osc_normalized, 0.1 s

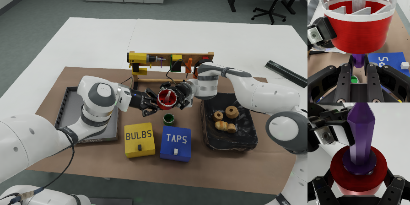R 409 -3 349, -73 49 49, -64 -73 -23, 78. L 421 17 276, 13 -87 -48, -98 -4 -18, 22. Camera 17 7 866, 58 7 -81, 10 -100 -1

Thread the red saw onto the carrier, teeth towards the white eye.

[0.001, -0.001, -0.003, 0.000, 0.000, 0.000, 0.13, 0.002, 0.002, -0.001, 0.000, 0.000, 0.000, 1.00]
